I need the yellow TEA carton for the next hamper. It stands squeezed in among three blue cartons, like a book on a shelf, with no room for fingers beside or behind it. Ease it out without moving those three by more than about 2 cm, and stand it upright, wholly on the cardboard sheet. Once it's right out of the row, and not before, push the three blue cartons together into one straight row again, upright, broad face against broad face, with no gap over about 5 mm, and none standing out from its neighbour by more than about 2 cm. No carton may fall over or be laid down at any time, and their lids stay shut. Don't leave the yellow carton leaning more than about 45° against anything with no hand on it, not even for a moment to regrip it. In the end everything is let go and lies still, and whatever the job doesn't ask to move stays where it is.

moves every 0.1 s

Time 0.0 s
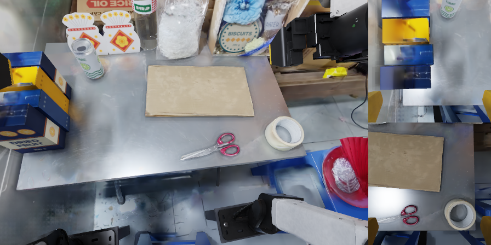C566 R557566316494589546599499515094 L421566293494587548599499514094

R486504500501495504500 L498503502500491498460
R472508499502490509500 L495506504500482496460
R452513501506483514500 L493509510500473493460
R438512500510477517500 L492511515501468492460
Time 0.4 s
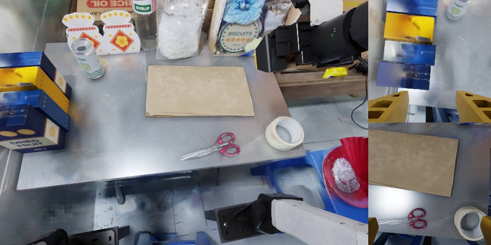C566 R551571317486588546597505522094 L420567294491588547596496526043

R430513499511474519500 L492513519502466492460
R428514498511473520500 L492514519502465492476
R428516498510472520500 L492513518502465492495
R428516496509472519500 L492513518502464492500
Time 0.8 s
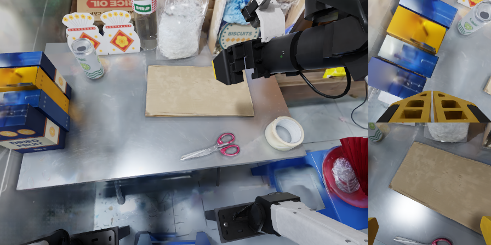C566 R526579320454574549584517552094 L419573301483589542581488558000

R429516495509472519500 L492513519503465492500
R429516495509471519500 L492512519503465492500
R431517495508471519500 L492511519504465493500
R431521495506471518500 L492509521504465493500
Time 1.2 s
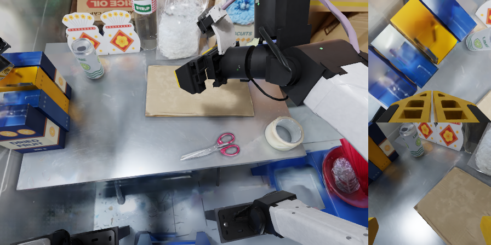C566 R504585323428555542561521576094 L417580306478591534556484581000

R432523494506471517500 L491506523505465494500
R432523493506470517500 L490504524506465494500
R433523493506470517500 L489504524507466494500
R434523492506470516500 L488504525507466494500
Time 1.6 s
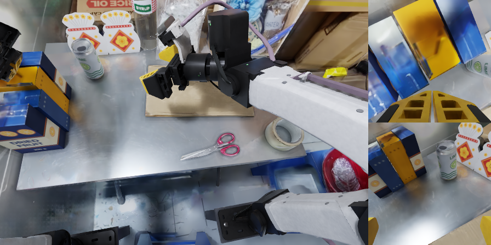C566 R484592326411538527536519591094 L415585311475593527530481594000

R437522492506472515500 L488505526506468495500
R438518493507474514500 L487506526505469495500
R440508496507478513500 L488504520503476497500
R442499500508481513500 L490501516502483498500
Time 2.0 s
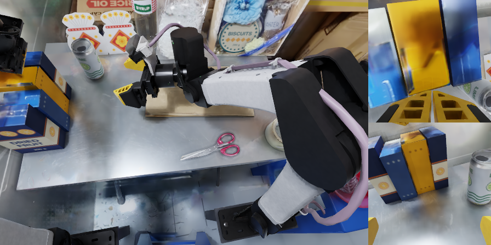C566 R461603325402522503506513599094 L413591319474595519499480598000

R444495499507483512500 L492495510503490500500
R445498499506484511500 L494492508504494501500
R453497498505487509500 L494491505503496502500
R461496499505489508500 L494491505503497502500
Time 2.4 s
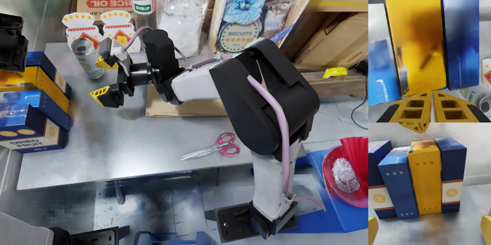C566 R445606325401512490490505599094 L413591320474595518493479598000

R476492500504493506500 L494492505503498502500
R486490501503496504500 L495492504502499502500
R492489500501497503500 L495494503
R493489501501498503500 L496496501
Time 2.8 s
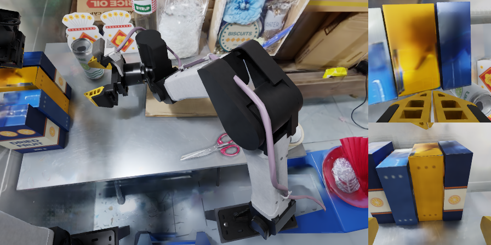C566 R442606325401510487487503599094 L412589321472594520493477597000

R494490501501498503500 L497499500
R494491501501498502500
R495493500
R496496499
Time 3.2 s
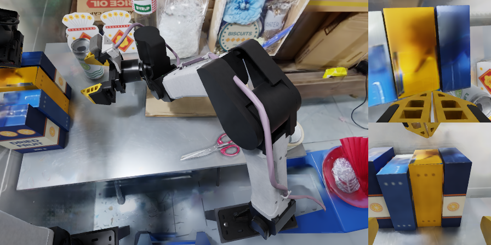C566 R440603326401508485485501599094 L411589321472594520492477597000

R498500499
hold
hold
hold
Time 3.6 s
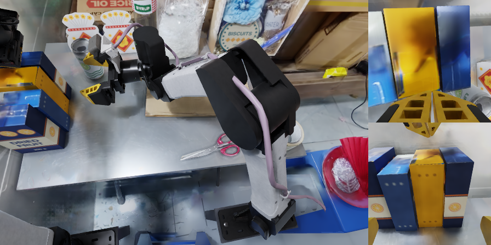C566 R440604326402508485485502599094 L411589321472594520492477597000

hold
hold
L500511500
L499522499
L500532496
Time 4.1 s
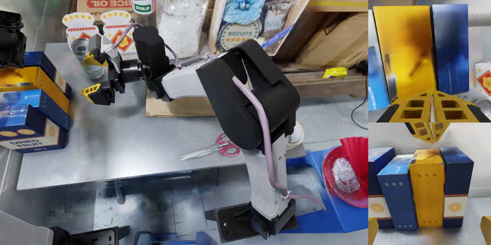C566 R440604326402508485485502599094 L411593323471594520492476597000

L501532491497499499500
L504523490497500498500
L505517490497500497500
L506521489495500496500
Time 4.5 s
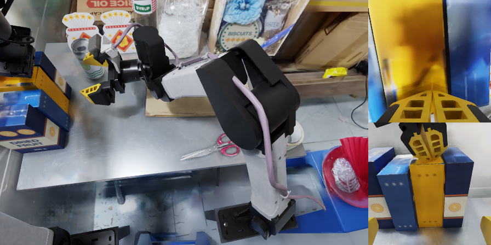C566 R440604326402508485485502599094 L411599322472594519492478597000

L508527488493500495500
L508526488493500495500
L508526488493501495500
R493501499 L515526490493501493500
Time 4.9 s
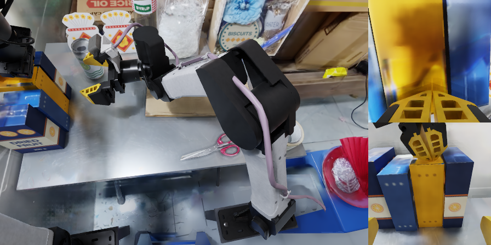C566 R440604326402508485485502599094 L411599322471594520492477597000

R486501499500501500500 L522526491493501492500
R480503497 L528525492494500489500
R479505497 L531524494495500487500
R479505499 L538522495496501482500
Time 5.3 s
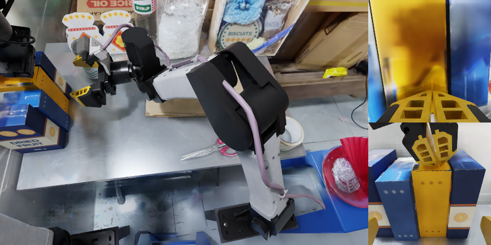C566 R433604323402508483483501598094 L411599322472594520488476596000

R480505500 L544521496496501476500
R481504501 L546522497497501473500
R482504501 L546522497497501472500
R484504501500502500500 L539523496497501476500
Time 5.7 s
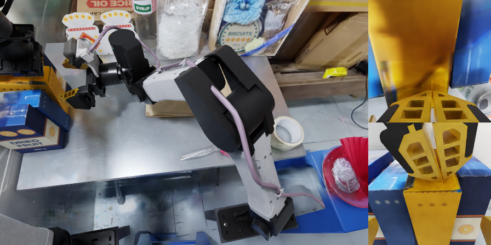C566 R428605322402508483483501598094 L418599323485596523484475595000

R485504500 L533524495496501480500
R490504501 L525524493495501485500
R495503502 L519524491493502489500
R498502503 L515524490493502492500
